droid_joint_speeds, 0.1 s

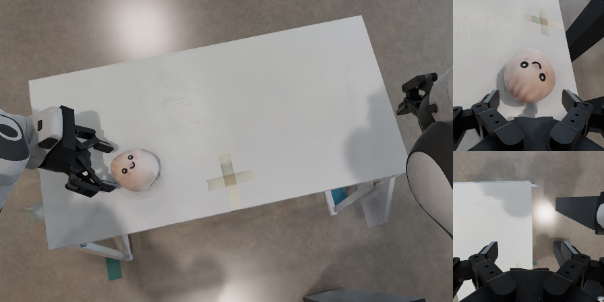R joints -1 -41 0 -153 1 113 45, 334 -252 321, 2 2 -100, -100 2 -2, 85. L joints 45 30 -30 -125 -23 123 72, 461 255 62, -23 -63 -74, -96 1 29, 85. Camera 201 65 1002, 25 -5 -97, -22 -98 0

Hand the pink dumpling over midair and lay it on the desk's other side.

[0.00, 0.00, 0.00, 0.00, 0.00, 0.00, 0.00, 0.00, -0.02, -0.01, 0.01, -0.01, 0.02, 0.01, 0.00, 0.00]
